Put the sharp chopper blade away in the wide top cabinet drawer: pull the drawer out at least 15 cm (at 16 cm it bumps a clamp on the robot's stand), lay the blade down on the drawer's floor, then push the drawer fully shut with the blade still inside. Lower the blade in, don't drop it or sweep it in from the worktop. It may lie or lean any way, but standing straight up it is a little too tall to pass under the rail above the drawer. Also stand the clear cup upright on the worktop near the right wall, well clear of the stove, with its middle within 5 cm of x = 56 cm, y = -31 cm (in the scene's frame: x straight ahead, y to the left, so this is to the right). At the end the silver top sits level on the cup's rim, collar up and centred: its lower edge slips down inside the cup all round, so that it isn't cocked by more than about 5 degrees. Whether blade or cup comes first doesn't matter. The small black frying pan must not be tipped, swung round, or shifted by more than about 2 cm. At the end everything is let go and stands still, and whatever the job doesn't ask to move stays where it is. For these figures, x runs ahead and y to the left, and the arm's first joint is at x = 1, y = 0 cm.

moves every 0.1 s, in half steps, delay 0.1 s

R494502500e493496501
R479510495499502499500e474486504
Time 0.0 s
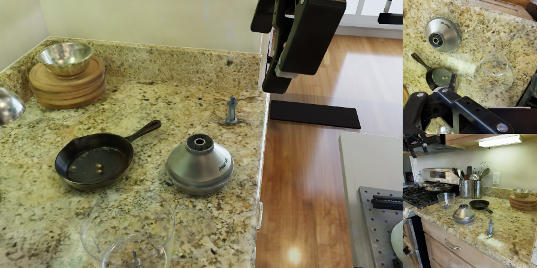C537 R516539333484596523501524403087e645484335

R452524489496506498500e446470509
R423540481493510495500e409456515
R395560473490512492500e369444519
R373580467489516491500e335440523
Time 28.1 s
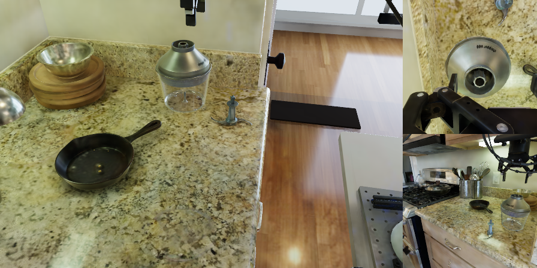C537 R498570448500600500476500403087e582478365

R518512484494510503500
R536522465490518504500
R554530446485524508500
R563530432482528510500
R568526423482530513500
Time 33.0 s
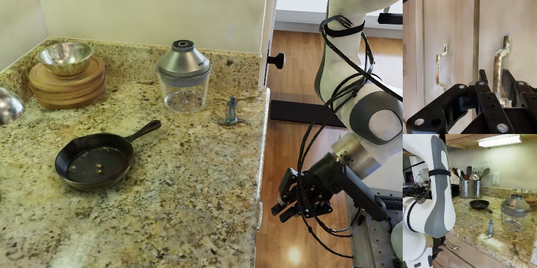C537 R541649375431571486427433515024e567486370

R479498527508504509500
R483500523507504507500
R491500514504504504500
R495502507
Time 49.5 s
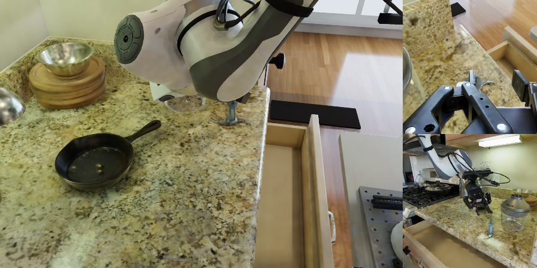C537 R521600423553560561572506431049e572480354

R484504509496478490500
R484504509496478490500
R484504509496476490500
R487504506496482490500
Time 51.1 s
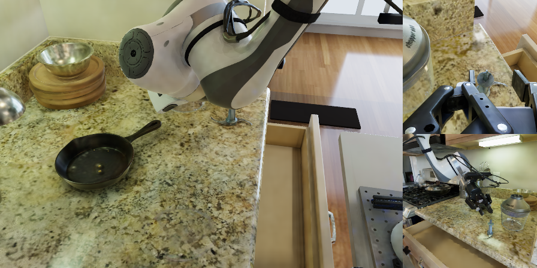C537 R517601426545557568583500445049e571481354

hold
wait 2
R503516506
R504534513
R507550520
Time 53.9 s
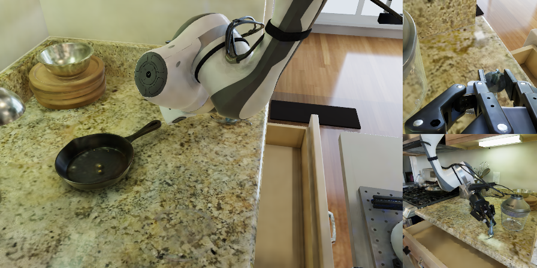C537 R520613433545557568583501444027e565485358

R510428496
R517438495
R520452493
R526462490497502494490
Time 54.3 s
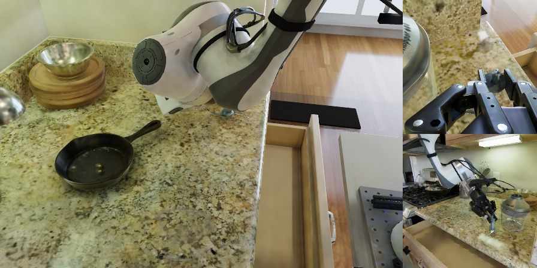C537 R518608434543558569584503445027e567483357

R526468490499502493490
R526468490499502493490
R520470490
R513476491
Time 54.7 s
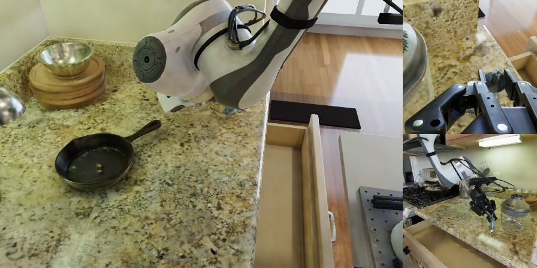C537 R520606433545557569583501445027e569482357

R509486495
R503494497
hold
R499506501
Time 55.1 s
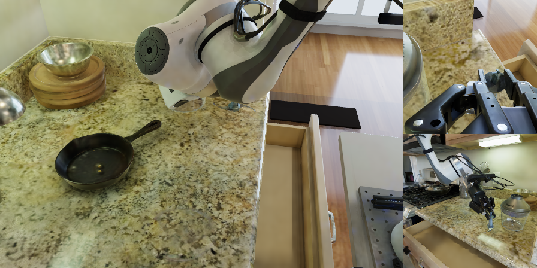C537 R522603432545557568583500444027e572481356

R497506503
R496506501
R496504501
R496504501
R496504501
R496504501
R496504501
R494504503
R494502503
R494502503
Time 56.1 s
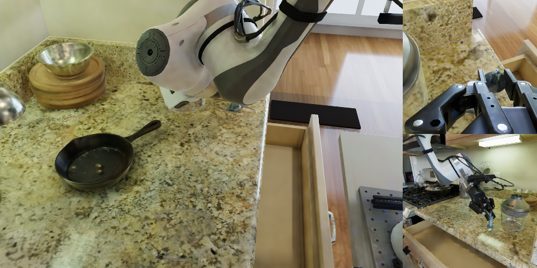C537 R522604432546557568583500445027e572481356

R496500504
hold
hold
hold
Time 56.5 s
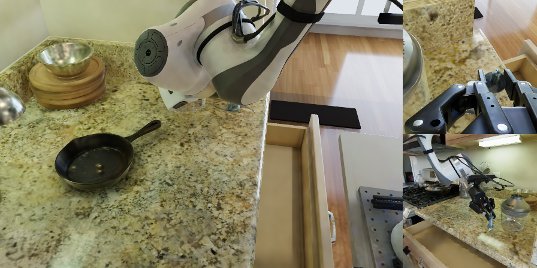C537 R521604432546557568583500445027e571481356

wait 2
R516502491492512510490
R528502480485524519490
R537500475480532526490
R541496474477534531490
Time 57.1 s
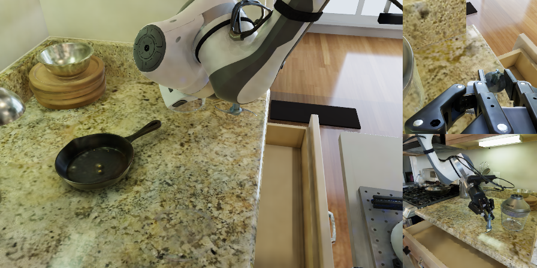C537 R523605430549561563579500438027e572481357

R542494472474534534490
R545494470473534535490
R548496467473534535490
R547496466473532535490
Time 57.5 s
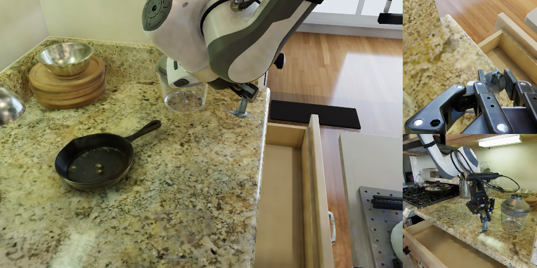C537 R528605427551574545564503423027e578478357

R544498465473530535490
R544498465474530537490
R550500460474530537490
R557500456474532537490
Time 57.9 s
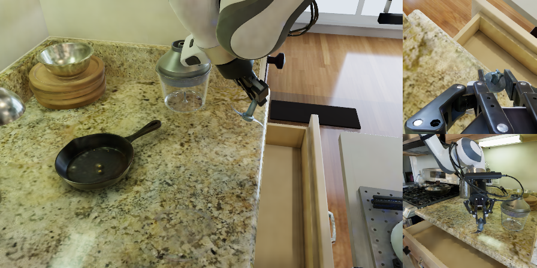C537 R534606423546585526547502412027e586476357

R561502451474532537490
R561502451475530538490
R556504452475530538490
R553504452478532539490
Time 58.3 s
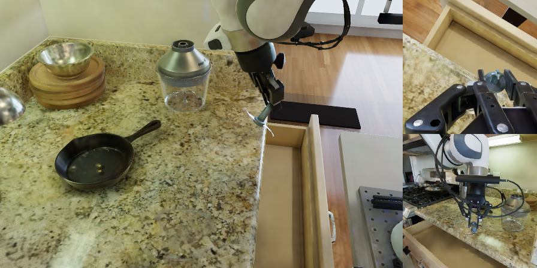C537 R542607418536593507528496404027e596474355

R548506454478532539490
R545508457478532539490
R537514461480532540490
R533516465480532540490
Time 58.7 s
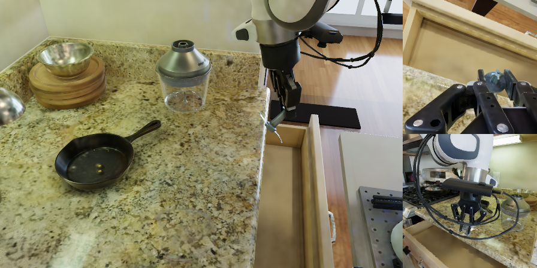C537 R549609412522597490510487401027e606473354

R528534469481530539490
R527548470483528535490
R518566478487524531490
R511580485489520526490
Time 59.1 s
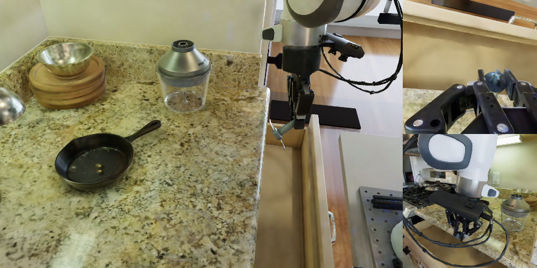C537 R554614408503597476495476403027e610474354

R505590493490518522490
R503600500492516518490
R505604509495514512490
R509608513498510507490
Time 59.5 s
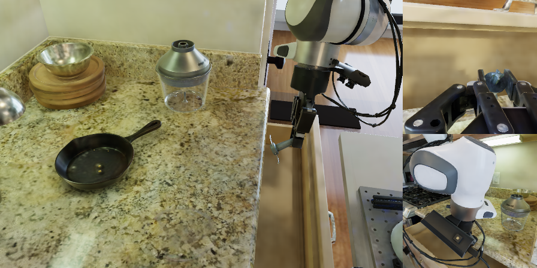C537 R553625405486594468487466407027e602474359

R515608519
R514606525504498496490
R514608525507494493490
R513608523507492493490
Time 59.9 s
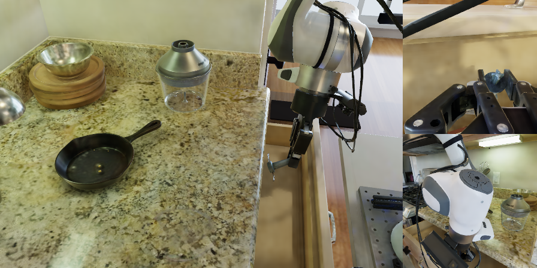C537 R553639404480592466483463409027e582479366

R514596522506494495490
R517582522506494495490
R519560524506496497490
R514542522506496500490
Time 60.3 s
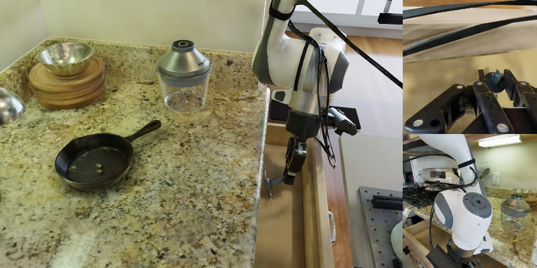C537 R553653404483593467483464408027e565488371

R513530520506498500490
R512528516
R512524513
R514520512
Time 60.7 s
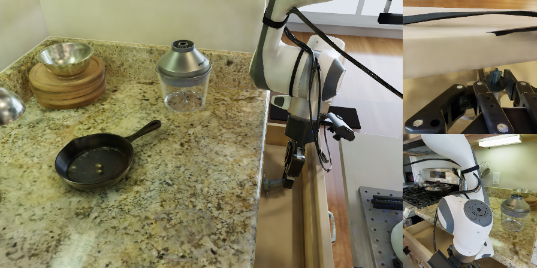C537 R553656405482593467484464408027e561491374

R514516512504496499518
R515512511504496499518
R515508511503498497518
R511502509503498497512
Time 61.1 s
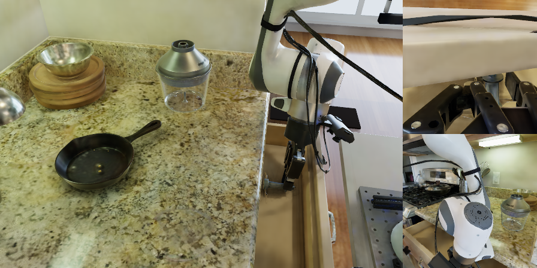C537 R553658406483593468484465408037e560492375

R508456512
R510416518
R510376520499506493485
R503346516498516489485
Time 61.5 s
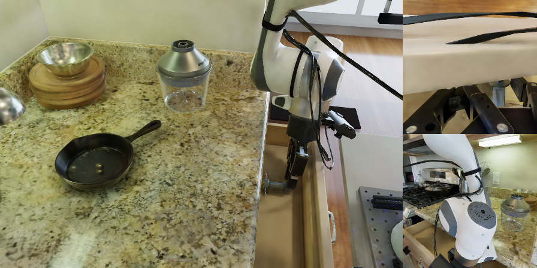C537 R556656409487594468485466407044e562491374

R496332496494524487470
R493330477491530484479
R489374461490524492482
R488418454490516501489
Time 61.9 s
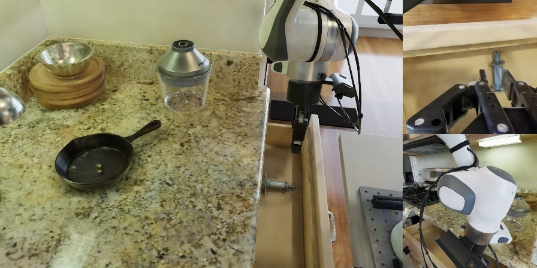C537 R558636417497595470473470408019e578481367

R493458450491510505500
R499480455491506502500
R502488460493502501500
R502488466
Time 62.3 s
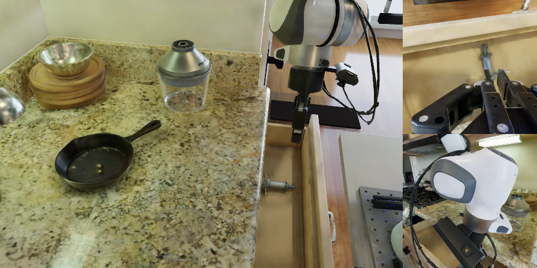C537 R557630415494595469468469411013e590477364

R497486473
R494486481
R495488491
R496492498
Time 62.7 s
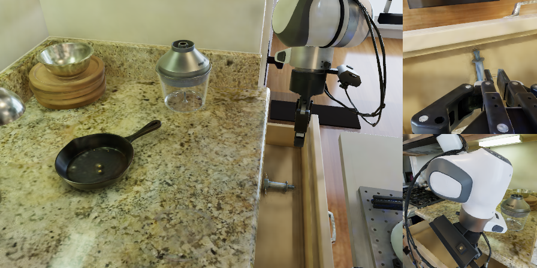C537 R557629411494594467468467411013e592476364

hold
hold
R503504503
R503504503
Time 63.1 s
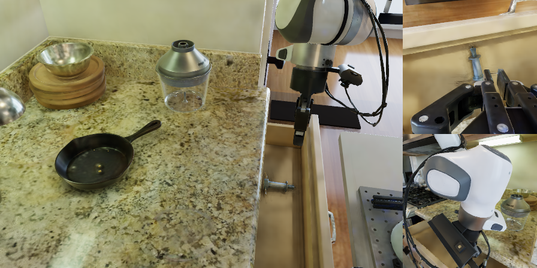C537 R557628411492594466468466412013e595475363

R503504503
R503504503
R503504503
R503504503
R503504503
R503504503
R503504503
R501502504
R498500504
R498500504
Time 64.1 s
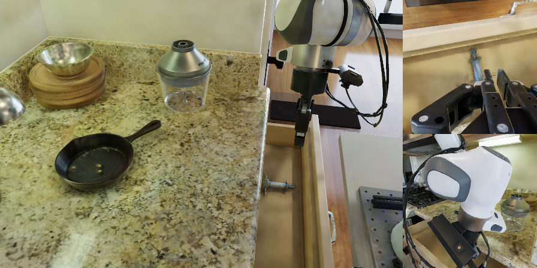C537 R557628411493594466468466412013e594476363

R497498506
R498500504
hold
hold
hold
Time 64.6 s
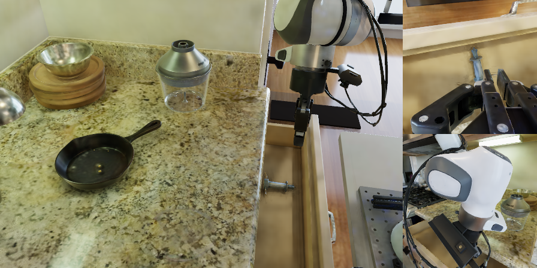C537 R557628411493594467468466411013e594476363

hold
R527502500501502504500
R554502500501502507500
R578504500502500511494
R589504495503498516494
R587502489505498520491
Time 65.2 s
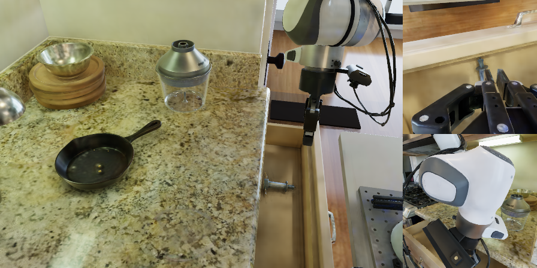C537 R565630413494594467467466412009e596476364

R580498484505498523500
R574500484505498523493
R570502485506498524500
R536522486506498519500
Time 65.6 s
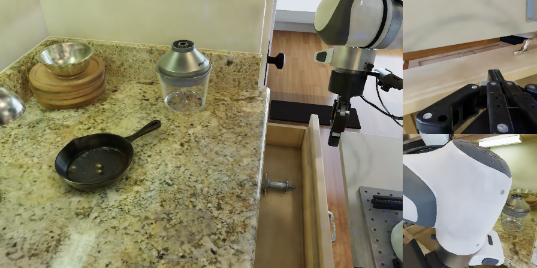C537 R580631413489594467469465412001e603475364

R504540486505498514500
R477556486505498509500
R476572492504494499500
R489576499503492492500
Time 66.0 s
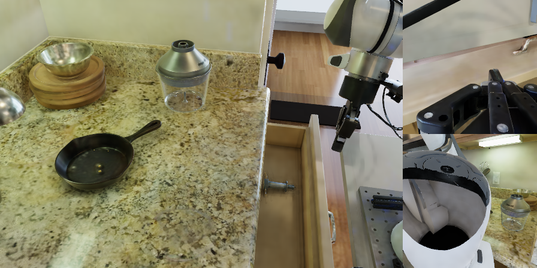C537 R579634410477592468470462412000e599476366

R500574508503492489500
R495554515503492492500
R486532518503494494500
R461516522505498512500
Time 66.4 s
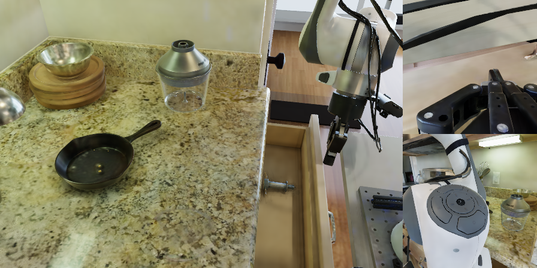C537 R577644410482593468471464411000e580481371

R437506522507500529500
R418500523509500540500
R402496526509500546500
R392494530509500549500
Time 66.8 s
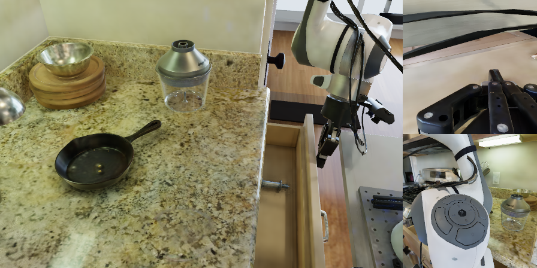C537 R571646411475592470475464410000e575484373

R389494530510500550500
R388494531512498549500
R392496530512498549500
R398496530512498546500
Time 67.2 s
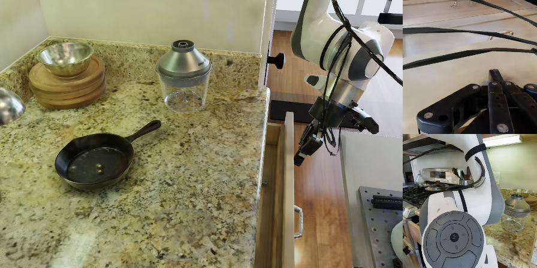C537 R557646414455585474482463409000e573486377

R409496528511500542500
R425498525510500534500
R439498522509500527500
R449500519509500522500
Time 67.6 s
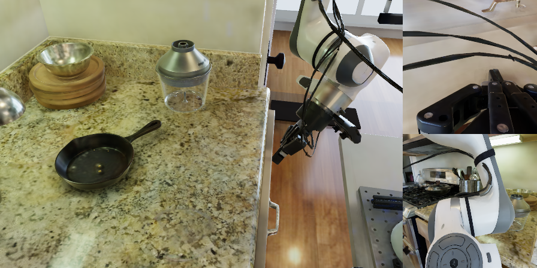C537 R545646416440577476489463408000e570490381

R464498517508500515500
R468500515506500513500
R471500516506500513500
R471500516506500513500
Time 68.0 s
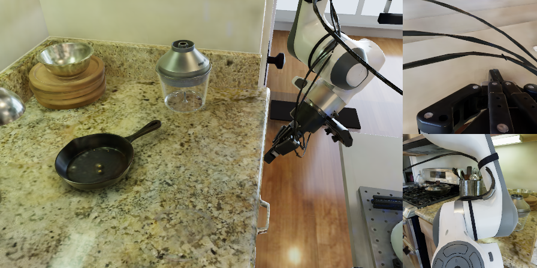C537 R540647417436573477492463407000e568491382

R471500516506502513500
R471500516508502512500
R470500514508502512500
R474500513507500510500
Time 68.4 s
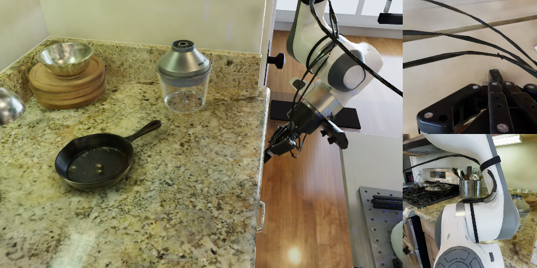C537 R538647418433571477493464407000e567493383

R478498512505500509500
R484498512504500507500
R482496510504500507500
R482496510505500506500
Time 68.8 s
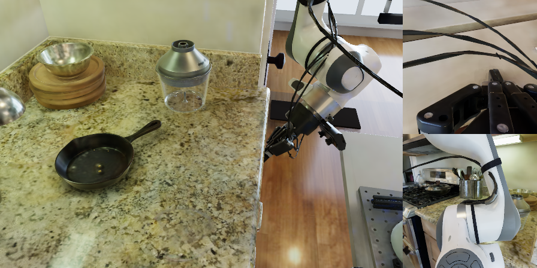C537 R537647418433570477493464407000e567493384

R482496510505500506500
R482496510505500506500
R482496510505502506500
R484494509504502507500
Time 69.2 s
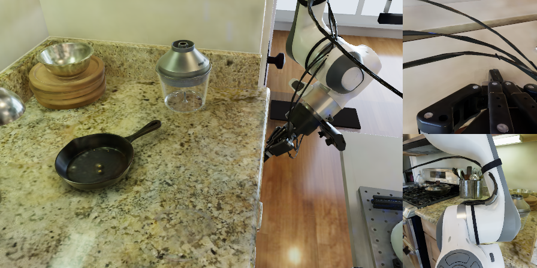C537 R537648418432570478494465407000e567494384

R484494509503502506500
R483492508503502506500
R483492508
R483492508
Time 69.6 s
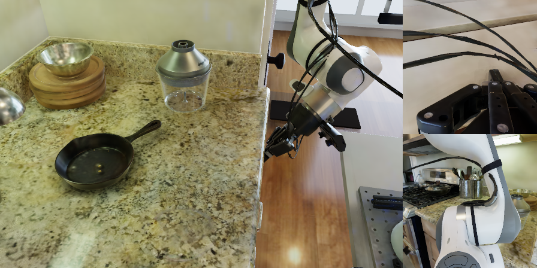C537 R537648418432570478494465407000e567494385

R483492508
R508484503
R531476499
R544464495501502501514
R559454490501502499511
R556444484500500494528
R546436480499500493519
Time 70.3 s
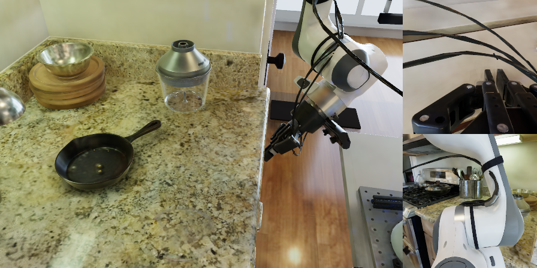C537 R540646420431570479494466406012e569492384

R539432478498502489535
R535434479498502486527
R532434476497502484537
R531436475497502484528
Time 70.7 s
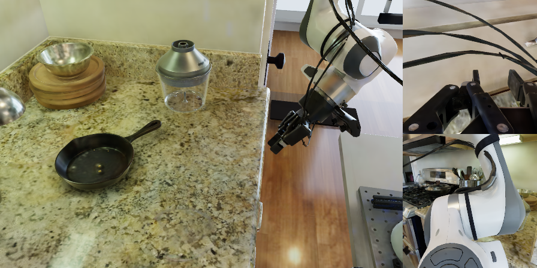C537 R544639421434572478493465406044e576486380

R531438475497502484539
R531440475497504484530
R527454476498504489522
R520468477499504493513
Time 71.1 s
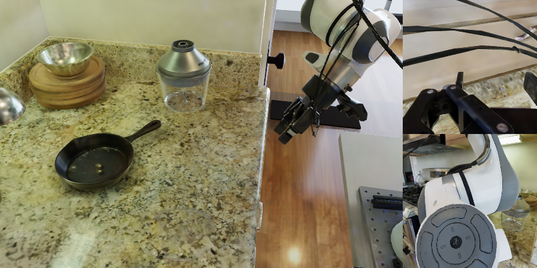C537 R546631420438575477492464407078e584481374

R518484475500502494500
R520494477500502494500
R518498478499502493500
R518498481499502493500
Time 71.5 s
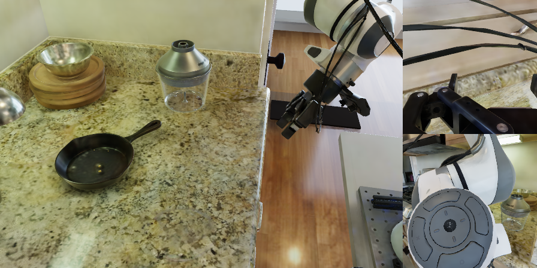C537 R547628420439575477491464407087e588479371

R512496484
R506494489
R503494494
R503496500
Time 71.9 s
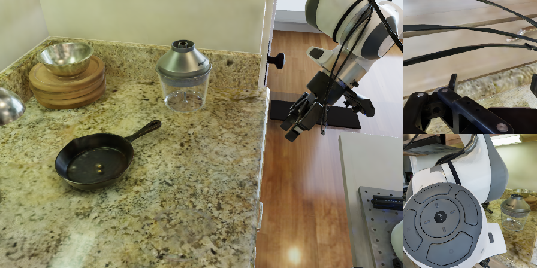C537 R549628417440577477489464407087e590478369

hold
hold
R500504503
R500504503
